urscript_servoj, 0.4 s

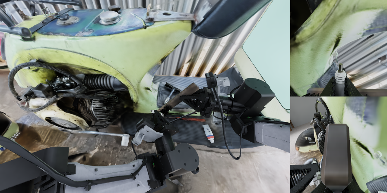R joints 6 87 37 44 -69 11, 327 -117 218, 27 96 -5, 92 -27 -30, 11. L joints -72 113 57 44 -84 -64, 285 -19 171, 98 21 -3, 15 -61 78, 11. Camera 70 16 553, 61 1 -79, 1 -100 0
servoj([0.1014, 1.5153, 0.6454, 0.7607, -1.2035, 0.1980]) # right
rq_move(225) # right
servoj([-1.2516, 1.9792, 0.9936, 0.7660, -1.4660, -1.1124]) # left
rq_move(225) # left

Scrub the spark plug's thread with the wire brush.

servoj([0.0995, 1.5207, 0.6408, 0.8119, -1.2145, 0.2135]) # right
rq_move(255) # right
servoj([-1.2254, 1.9631, 0.9142, 0.7516, -1.4479, -1.1739]) # left
rq_move(255) # left
